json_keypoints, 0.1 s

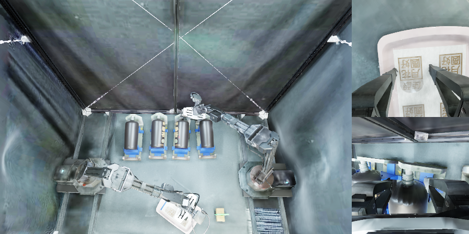R 333 -53 125, 18 52 -83, 9 -85 -51, 48. L -174 -85 15, -20 -28 -94, -82 57 0, 47. Camera -227 -1 1260, 45 0 -89, 2 -100 1
{"right": {"points": [311.5, -115.4, 225.3, 329.8, -23.9, 142.6, 336.0, -81.8, 107.8]}, "left": {"points": [-149.9, -51.1, 127.3, -201.2, -66.2, 14.8, -146.2, -104.0, 14.6]}}

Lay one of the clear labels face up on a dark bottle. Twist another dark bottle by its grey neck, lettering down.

{"right": {"points": [311.1, -115.2, 225.3, 331.1, -38.9, 133.4, 334.0, -66.0, 117.1]}, "left": {"points": [-150.6, -49.6, 120.1, -201.5, -62.4, 7.0, -145.8, -100.7, 6.4]}}
